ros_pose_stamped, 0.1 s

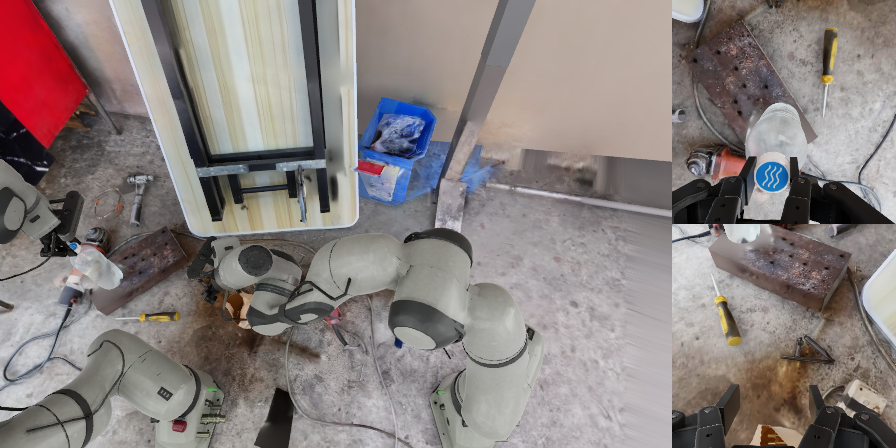R 273 320 194, 21 53 -82, 93 -37 0, 62. L 322 671 309, -1 0 -100, -100 -9 1, 31. Camera -159 -46 1240, 51 2 -86, 1 -100 -1
right_pose: {position: {x: 0.2727, y: 0.3202, z: 0.1939}, orientation: {x: -0.789, y: -0.537, z: -0.247, w: 0.168}}
right_gripper: {position: 0.0616}
left_pose: {position: {x: 0.3216, y: 0.6709, z: 0.3094}, orientation: {x: 0.738, y: -0.674, z: -0.005, w: 0.003}}
left_gripper: {position: 0.0313}

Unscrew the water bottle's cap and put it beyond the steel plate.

right_pose: {position: {x: 0.2829, y: 0.3413, z: 0.1981}, orientation: {x: -0.778, y: -0.526, z: -0.285, w: 0.191}}
right_gripper: {position: 0.0694}
left_pose: {position: {x: 0.3270, y: 0.6386, z: 0.3124}, orientation: {x: 0.739, y: -0.673, z: -0.002, w: 0.001}}
left_gripper: {position: 0.0001}
